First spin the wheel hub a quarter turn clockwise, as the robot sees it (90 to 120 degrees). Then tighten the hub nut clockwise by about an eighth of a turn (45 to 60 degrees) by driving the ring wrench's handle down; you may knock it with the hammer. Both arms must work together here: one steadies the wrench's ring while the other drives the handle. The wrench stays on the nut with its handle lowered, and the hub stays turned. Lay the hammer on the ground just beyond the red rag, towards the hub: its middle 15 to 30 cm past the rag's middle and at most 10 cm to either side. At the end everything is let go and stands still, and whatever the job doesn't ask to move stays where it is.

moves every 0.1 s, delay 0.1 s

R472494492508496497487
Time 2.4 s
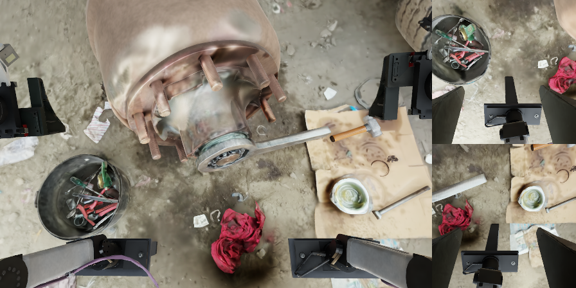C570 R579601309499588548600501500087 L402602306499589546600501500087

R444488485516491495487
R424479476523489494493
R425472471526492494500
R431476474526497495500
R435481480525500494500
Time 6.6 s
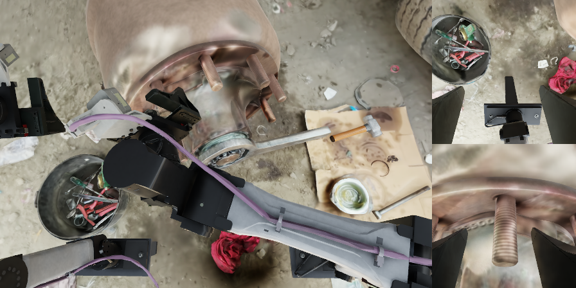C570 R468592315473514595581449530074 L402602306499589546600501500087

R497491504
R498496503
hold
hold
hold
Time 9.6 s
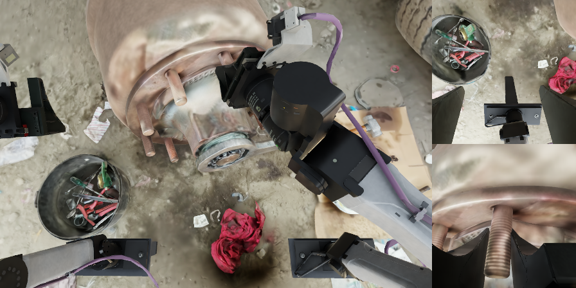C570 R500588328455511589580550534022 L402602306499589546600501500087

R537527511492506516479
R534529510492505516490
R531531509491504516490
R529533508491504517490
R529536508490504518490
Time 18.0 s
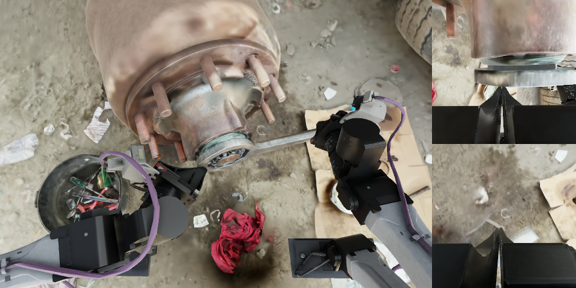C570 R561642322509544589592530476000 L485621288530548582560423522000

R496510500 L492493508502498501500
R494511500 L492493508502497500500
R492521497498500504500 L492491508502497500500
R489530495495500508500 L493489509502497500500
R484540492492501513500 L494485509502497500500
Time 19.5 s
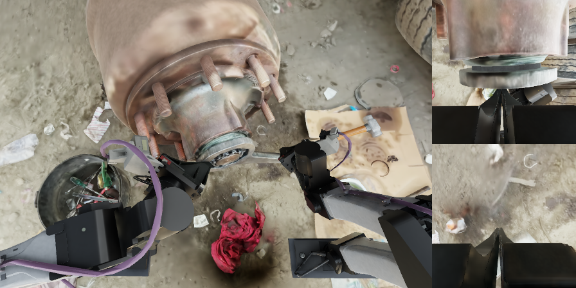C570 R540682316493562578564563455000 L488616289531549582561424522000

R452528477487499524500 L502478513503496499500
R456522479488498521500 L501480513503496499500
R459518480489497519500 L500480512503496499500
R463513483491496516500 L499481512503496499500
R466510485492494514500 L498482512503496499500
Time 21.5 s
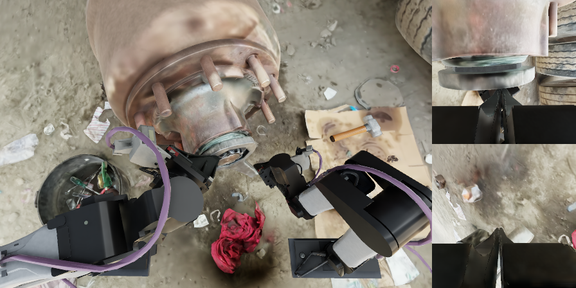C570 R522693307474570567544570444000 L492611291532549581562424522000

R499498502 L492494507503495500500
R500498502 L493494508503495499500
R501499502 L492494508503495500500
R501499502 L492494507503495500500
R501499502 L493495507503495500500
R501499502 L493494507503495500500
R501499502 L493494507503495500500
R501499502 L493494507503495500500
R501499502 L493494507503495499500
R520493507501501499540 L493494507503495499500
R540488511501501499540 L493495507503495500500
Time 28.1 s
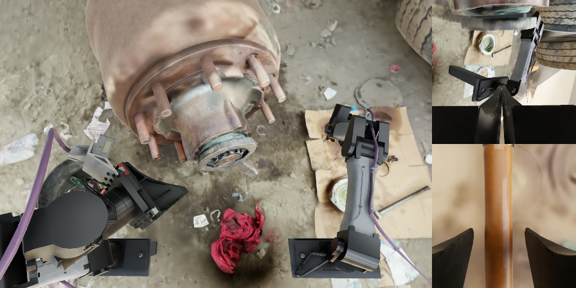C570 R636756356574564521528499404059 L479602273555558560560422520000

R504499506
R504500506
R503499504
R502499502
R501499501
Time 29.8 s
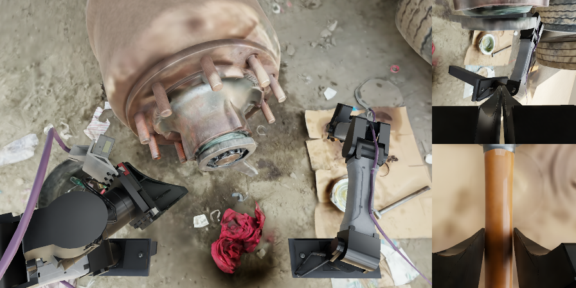C570 R637756357573564521528499404032 L479602273555558560560422520000

R496500500500499501469
R486503497499498502490
R478507494498497503490
R467508490498496504490
R456510486496495505490
R445509484496496505490
R439507485497496505490
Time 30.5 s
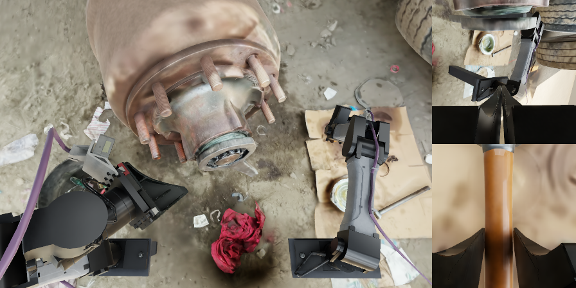C570 R635756355574564522529500404032 L479602273555558560560422520000

R435506484497496505490
R435505485497496505490
R435504486498495505490
R435503487498495505490
R435503487498495505490
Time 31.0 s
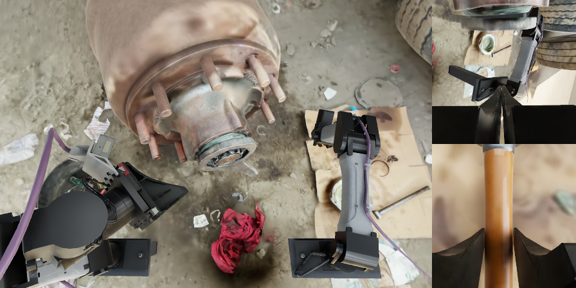C570 R621756350575563520527499404032 L479602273555558560560422520000

R435503488499494505490
R439502489499495505490
R444501490499495506490
R454498494500496505490
R462497496501496505490
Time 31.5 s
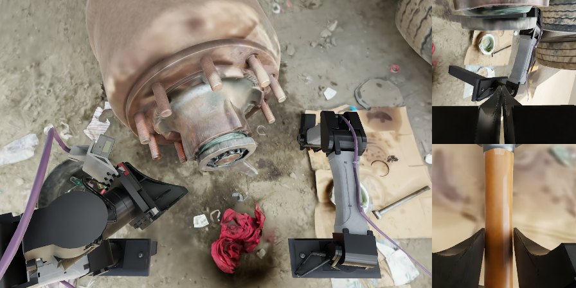C570 R607756346576562519526499403032 L479602273555558560560422520000

R469497498500496505490
R472497500500496505490
R475497501500496505490
R475497501500496505490
R476497501500495505490
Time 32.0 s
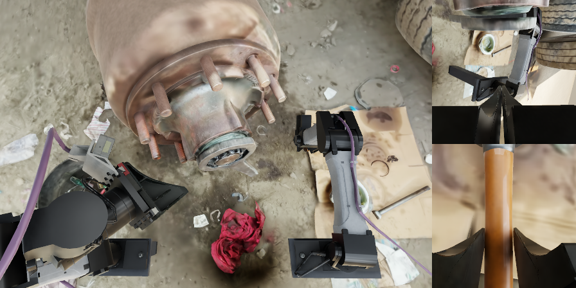C570 R605756345576562519526499403032 L479602273555558560560422520000

R476497501500495505490
R476497501500495505490
R476497500500495505490
R476497500499495505490
R476497499499496505490
R476497500500496505490
R476497501500496505490
R476497501500496505490
R500500500500500500490
hold
R498500500
R498501499
R498501499
R498500499500500501540
R498500499500500501540
R497494500500500501539
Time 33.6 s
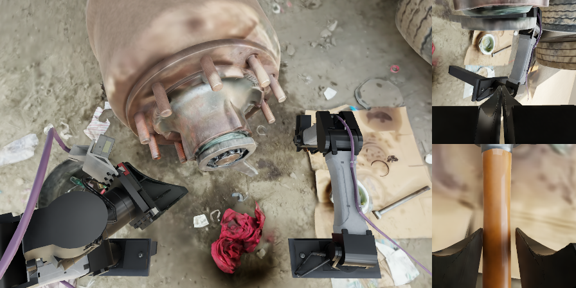C570 R605756343578560517525495403052 L479602273555558560560422520000

R500500500500500500510
R500500500500500500505
R499500502
R499501503
R499501503
R499491504
R498481505
R501468505502498502500
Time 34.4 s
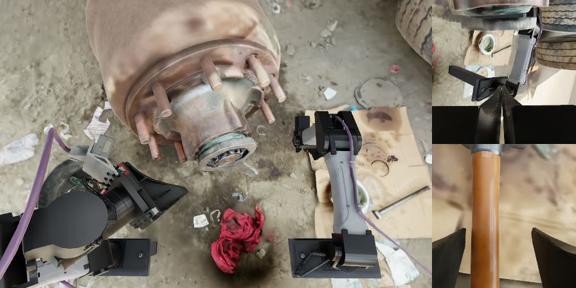C570 R605755341580559515525490404076 L479602273555558560560422520000

R505455506502496501500
R512455511504486500500
R518460512505476500500
R522473498498469499500
R522485488491464498500
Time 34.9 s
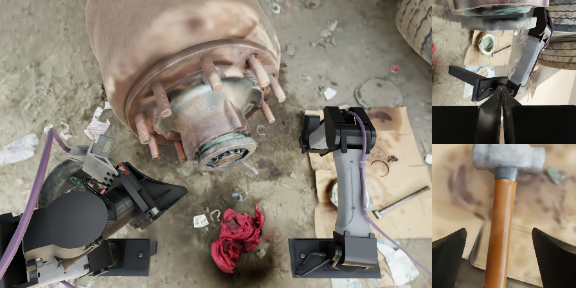C570 R608743346575557534539504408076 L479602273555558560560422520000

R519489490491461498500
R517486497494459498500
R515486501496458498500
R513487503498457499500
R511488505500456499500
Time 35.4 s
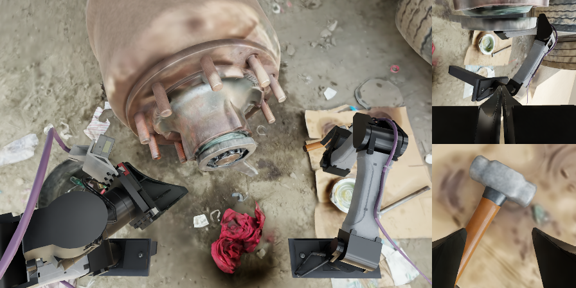C570 R620741341556558560573500432076 L479602273555558560560422520000

R509487506502455500500
R508487506504455500500
R508486509506455500500
R511483514509455499500
R512480516511454498500
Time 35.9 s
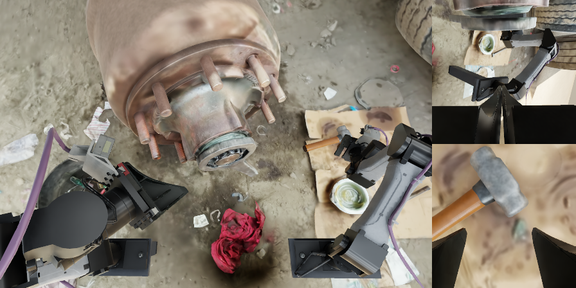C570 R629743338516561577597505476076 L479602273555558560559422520000

R512480514512454498500
R514479512514455497500
R508477513515466495500
R501480512514478494500
R492489506509487497500
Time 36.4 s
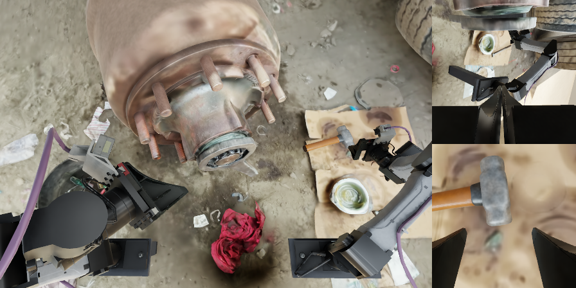C570 R637740340482555582598506518076 L479602273555558560559422520000

R490494504505492500500
R492495504504495500500
R494496503503496501500
R495497503502497501500
R497498502
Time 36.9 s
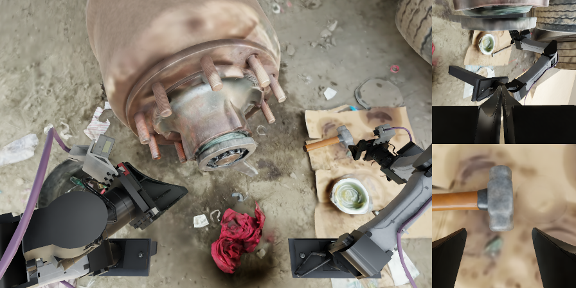C570 R635738341477552583597505524076 L479602273555558560559422520000

R498499502
hold
hold
hold
hold
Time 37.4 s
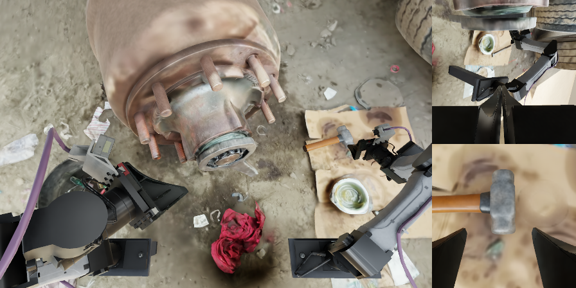C570 R635738341476551583597505525076 L479602273555558560559422520000

hold
R500512499500499499500
R499524499500498498500
R495535500
R492539501
R494531506
R498522511
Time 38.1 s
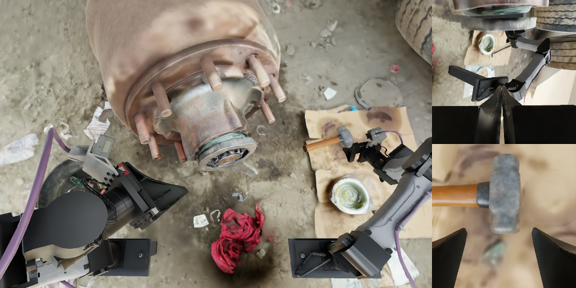C570 R632751342474551582596505528076 L479602273555558560559422520000

R502513515
R503508516
R502507514
R501506512499503501500
R501506509498504501500
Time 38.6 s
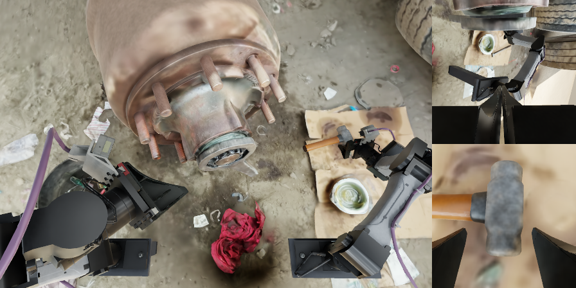C570 R632754349473549583595501530076 L479602273555558560559422520000

R500505507498504501500
R501505504498504501500
R501504503498503500500
R501503503498502499500
R501502504
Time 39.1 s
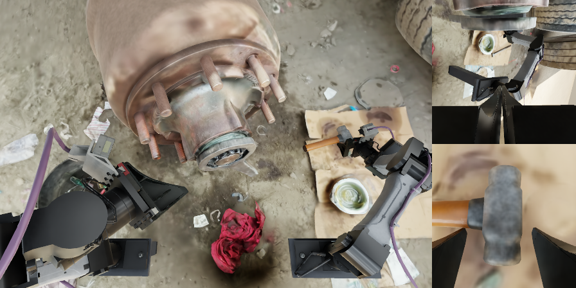C570 R632754350473549583596503529076 L479602273555558560559422520000

R501502503
R501502503
R501502503
R500501503
R500500503
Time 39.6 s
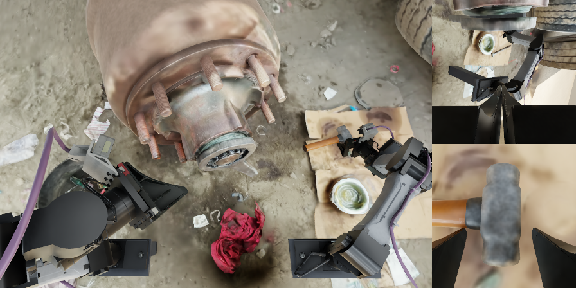C570 R632755350475551582596503528076 L479602273555558560559422520000

R500499502
R500499502
R499499502
R499499502
R500498502
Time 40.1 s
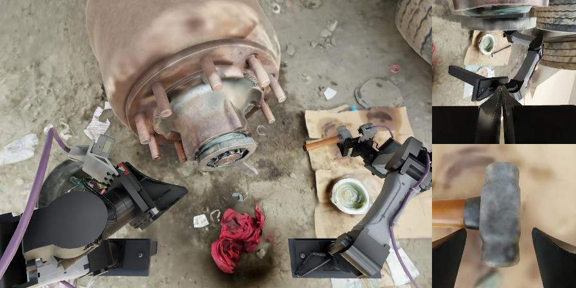C570 R632756350476552582596503527076 L479602273555558560559422520000

R499498502
R499498502
R500498502
R499498505501500501460
R498497508501500500460
R498497507501500501460
R499497506500500501460
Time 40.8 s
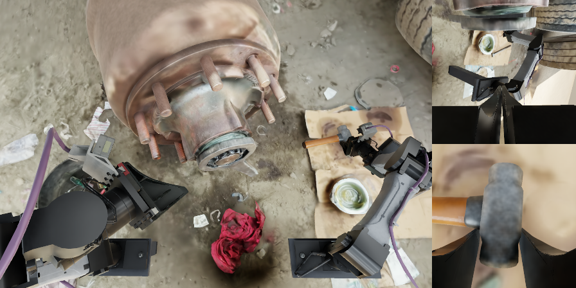C570 R632756351476551582596502527042 L479602273555558560559422520000

R498497505500500501460
R498496505501499501460
R500493507501499501460
R501490510
R503483514502499500490
R506476517503499499490
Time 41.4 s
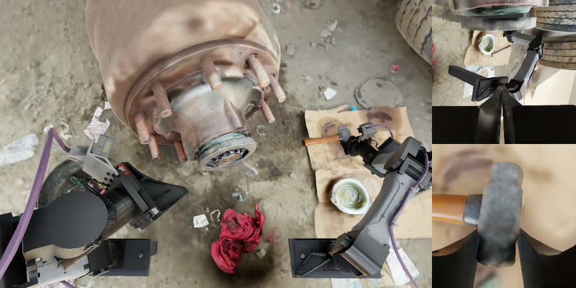C570 R633756351476552582596503526041 L479602273555558560559422520000

R508468521504498499490
R510461524505498498490
R511448526507497497490
R511436527509497497490
R511424528511496496490
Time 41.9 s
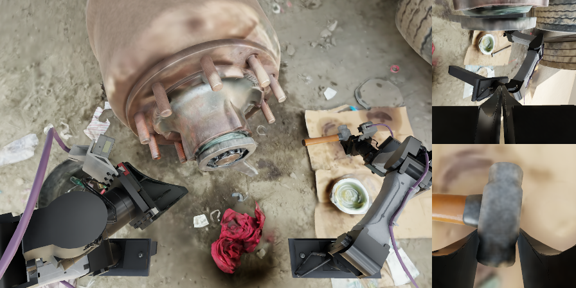C570 R632756351477554581597504525041 L479602273555558560559422520000

R512413529514494497490
R511404532518492497490
R515393537522492495490
R498393542523490495490
R479398543522487497490
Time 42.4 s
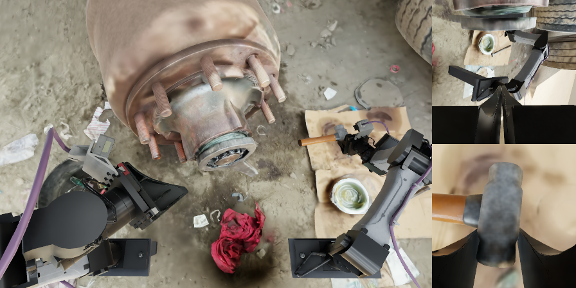C570 R627750350478556579597503525041 L479602273555558560559422520000

R458413539520484500490
R444429533517483502490
R439441525515484504490
R441445520513486504490
R447445519514487503490
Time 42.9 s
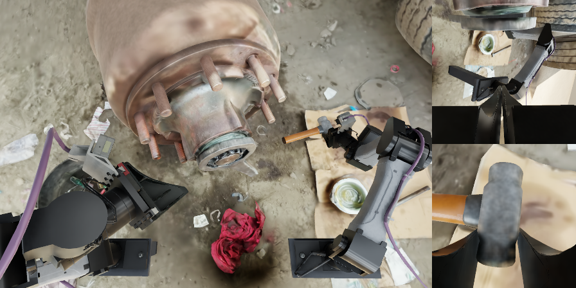C570 R600742355465551579592500540041 L479602273555558560559422520000

R451445519515488503490
R452447517515489503490
R450451513513489503490
R447458506511489504490
R445462501511488505490
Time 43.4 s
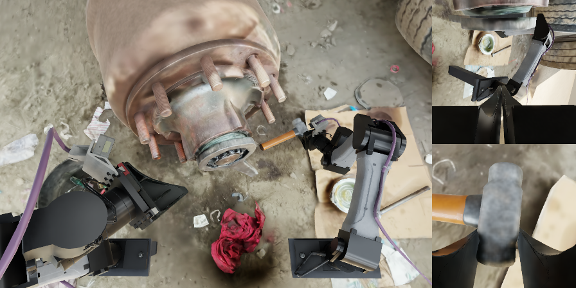C570 R574739353455547576586498552041 L479602273555558560559422520000

R445467499511489505490
R445474496509489505490
R448484490505488505490
R450490486503487505490
R453490488504486504490
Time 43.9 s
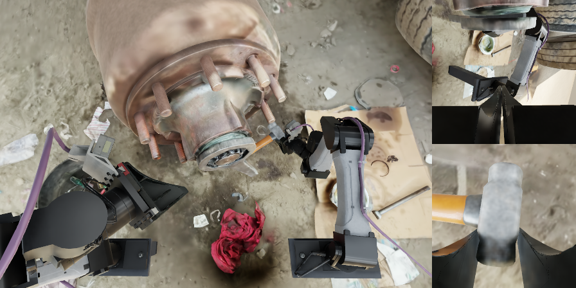C570 R549740348442543569576498565041 L479602273555558560559422520000

R455487493506486504490
R454484497508485504490
R453483500509485505490
R451483504509484505490
R450482506510484505490
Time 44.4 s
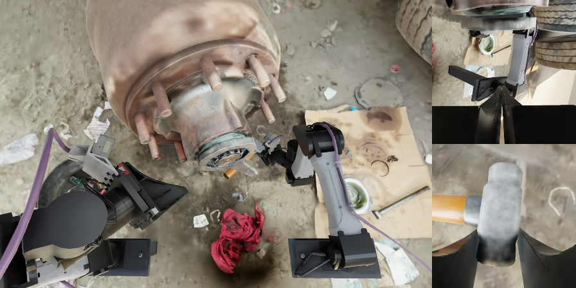C570 R530746338431545557564500577041 L479602273555558560559422520000

R449482507509484506490
R448483506509484506490
R462487509508488506490
R476490514507492506490
R492492515505496506490
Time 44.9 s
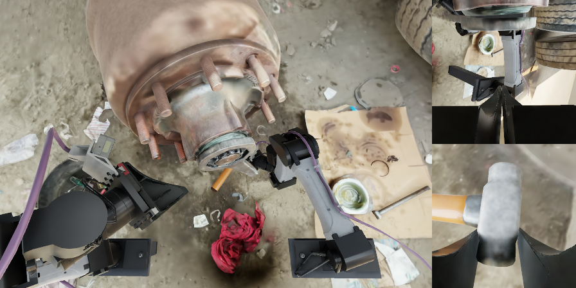C570 R510752332422544544548499588041 L479602273555558560559422520000

R500492515504499505490
R504489511503500504490
R505488509501500503490
R506489508500501503490
R509494502498501502490
